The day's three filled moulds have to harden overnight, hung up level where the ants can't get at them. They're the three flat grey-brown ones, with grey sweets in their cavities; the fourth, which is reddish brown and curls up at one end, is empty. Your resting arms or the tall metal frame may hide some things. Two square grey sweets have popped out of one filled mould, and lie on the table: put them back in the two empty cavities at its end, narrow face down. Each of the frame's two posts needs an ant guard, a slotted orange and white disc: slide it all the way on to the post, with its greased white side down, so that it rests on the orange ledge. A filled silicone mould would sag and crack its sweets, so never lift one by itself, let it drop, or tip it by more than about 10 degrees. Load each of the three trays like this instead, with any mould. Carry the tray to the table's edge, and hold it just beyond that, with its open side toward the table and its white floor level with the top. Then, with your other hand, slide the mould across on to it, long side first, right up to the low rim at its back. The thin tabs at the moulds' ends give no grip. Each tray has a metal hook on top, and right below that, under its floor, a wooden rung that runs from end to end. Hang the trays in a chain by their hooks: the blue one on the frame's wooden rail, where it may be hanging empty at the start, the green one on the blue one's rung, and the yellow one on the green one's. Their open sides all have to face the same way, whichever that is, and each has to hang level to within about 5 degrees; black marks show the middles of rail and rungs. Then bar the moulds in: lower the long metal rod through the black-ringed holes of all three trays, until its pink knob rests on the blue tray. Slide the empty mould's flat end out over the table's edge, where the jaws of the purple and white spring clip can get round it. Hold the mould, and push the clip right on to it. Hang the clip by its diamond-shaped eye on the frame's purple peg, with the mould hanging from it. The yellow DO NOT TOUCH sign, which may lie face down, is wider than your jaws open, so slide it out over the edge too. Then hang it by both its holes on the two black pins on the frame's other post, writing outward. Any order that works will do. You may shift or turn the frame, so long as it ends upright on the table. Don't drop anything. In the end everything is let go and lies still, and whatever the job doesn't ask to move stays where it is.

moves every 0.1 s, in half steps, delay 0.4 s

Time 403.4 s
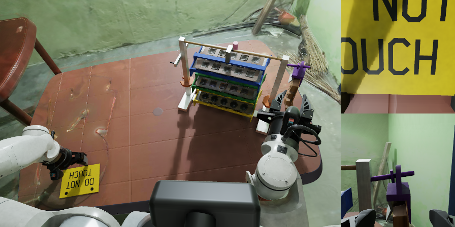C555 R565638352543505590590500457045e543674227 L375712340499599510401500487082e381590279

hold
L500502500
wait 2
L499502496
L499502496
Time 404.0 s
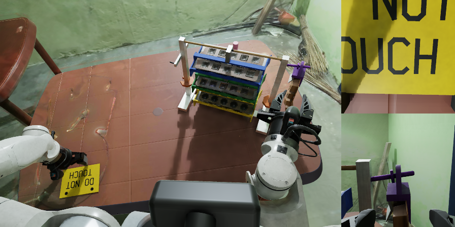C555 R565638352543505590590500457045e543674227 L375712340499599510401500487082e381591279

hold
hold
hold
hold
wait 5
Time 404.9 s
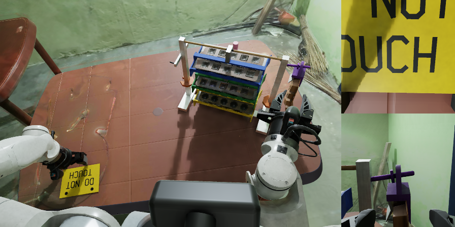C555 R565638352543505590590500457045e543674227 L375712340499599511401500487082e381590278

hold
L502500498
L499500486498492500500
L497500474498482500500
L498500476498484500500
L497500474500486500500
L497500470500482500500
L497500474498484500500
L499500474498482500500
L501500469498478500500
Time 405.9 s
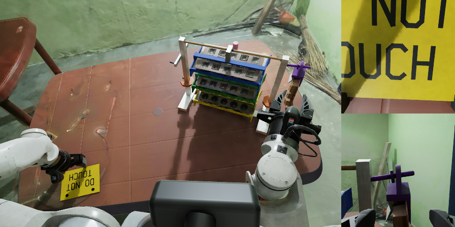C555 R565638352543505590590500457045e543674227 L374712337498599510403500477082e381589277

L502500477498486500500
L502498477498486500500
L501498471500478498500
L502500479500484500500
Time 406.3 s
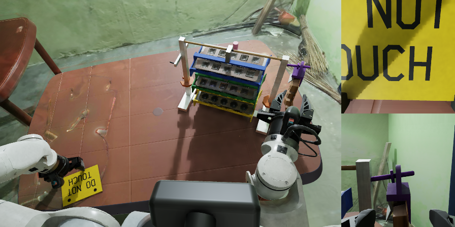C555 R565638352543505590590500457045e543674227 L373712332496599510407500463082e381586276

L504500479498486500500
L507498472498480500500
L506498479500484500500
L507498480500484498500
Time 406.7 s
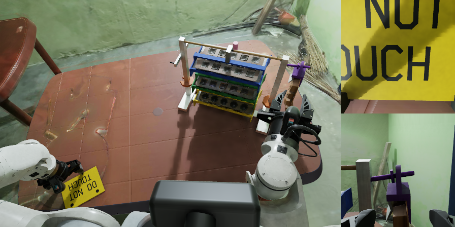C555 R565638352543505590590500457045e543674227 L373712327495599509412500452082e382583275

L506498475500480498500
L505500481498486500500
L509500480498484500500
L512498475500478500500
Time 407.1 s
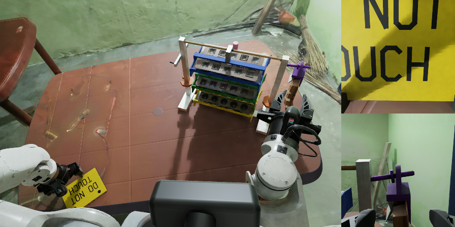C555 R565638352543505590590500457045e543674227 L374712323494599509419500441082e383581275

L511498480500486498500
L511500482500486500500
L510500478500480500500
L512500477498484498500
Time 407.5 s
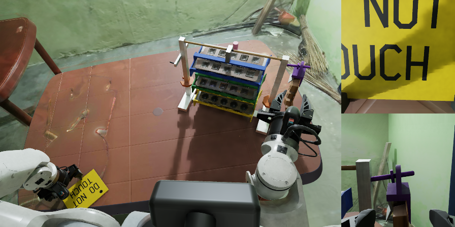C555 R565638352543505590590500457045e543674227 L374712319492599508428500431082e383579274

L508500488498494498500
L500500500500500500500
L500500500500500500500
hold
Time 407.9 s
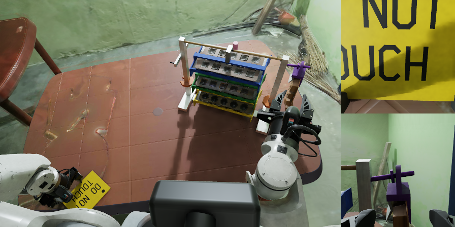C555 R565638352543505590590500457045e543674227 L376712315491599507436500423082e384577273

hold
L500488500
L500476500
L499466506
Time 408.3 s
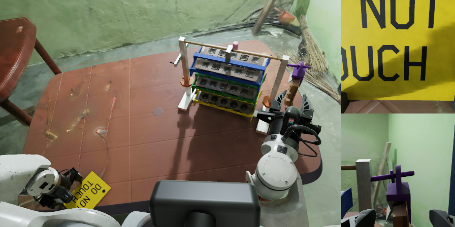C555 R565638352543505590590500457045e543674227 L376712314491599507437500422082e384577273

L501466506
L501468506
L501470506
L501468506
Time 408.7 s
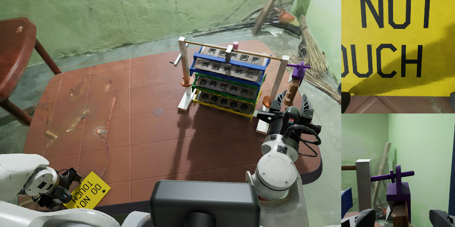C555 R565638352543505590590500457045e543674227 L376709314491599506438499422082e385575273

L501468504
L501468504
L501466506
L501466506
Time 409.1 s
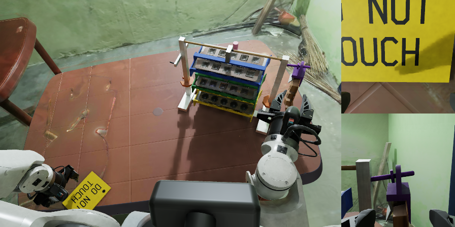C555 R565638352543505590590500457045e543674227 L376704314491599506438499422082e388569272

L499470506
L501482504
L501492504
L501496504
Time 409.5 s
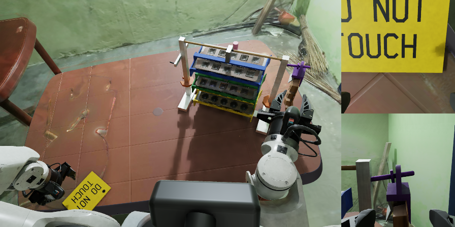C555 R565638352543505590590500457045e543674227 L376698314491599506438499422082e391565271

L499494506
L499494506
L499496506
L499496506
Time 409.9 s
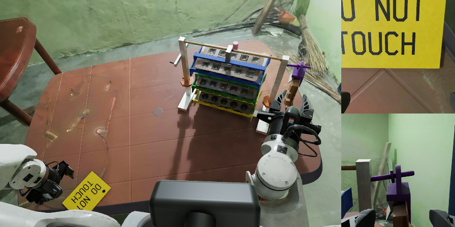C555 R565638352543505590590500457045e543674227 L376695314492599506437499422082e392563270

L499496506
L499496506
L499496506
L499496504
L498496502
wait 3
L516510485499502494500e498502502
L555536447495506483500e495508505
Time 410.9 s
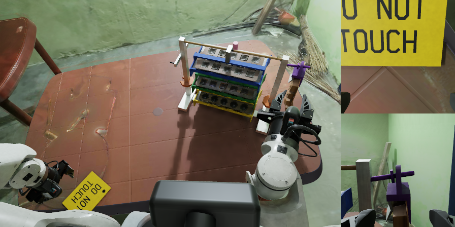C555 R565638352543505590590500457045e543674227 L376695314491599507437500422082e392562270

L605560397490508465500e492514510
L646562364487506452500e488520510
L659540357487502450500e490518510
L645516380490498455500e491516508
L597502421492498469500e493512505
L541500466496500487500e496506503
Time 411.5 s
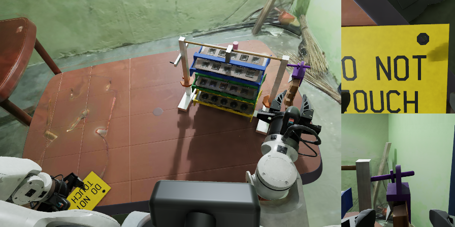C555 R565638352543505590590500457045e543674227 L390702301509600504435509425082e391564271

L510500490
L504502497
hold
hold
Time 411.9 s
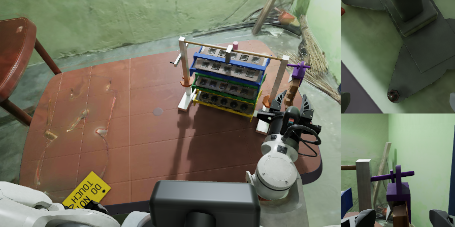C555 R565638352543505590590500457045e543674227 L414705282535594498439521424082e390566272

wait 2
L506504501502500498500e496506503
L521512506503504491500e489520508
L545522514507506480500e478540514
L569532520509508472500e470562516
L586536523512506463500e464582515
L596534525516502456500e462596505
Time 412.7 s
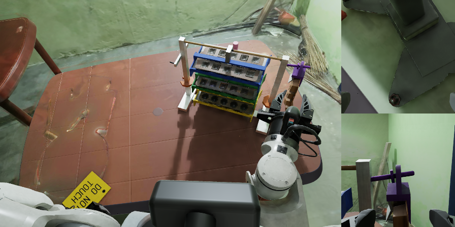C555 R565638352543505590590500457045e543674227 L416706281537593498439523424082e389569273

L598530523518496454500e466606490
L594524524518488454500e469612473
L580516524518482456500e475610454
L557510522519476458500e484604436
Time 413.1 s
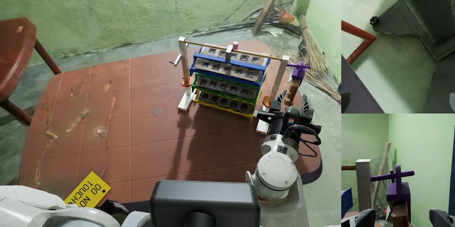C555 R565638352543505590590500457045e543674227 L429712285554584502442539429082e384579276

L530506519520468464500e494594420
L503506516519464470500e502578412
L476508500516462479500e508560399
L453510488512462488500e515540402
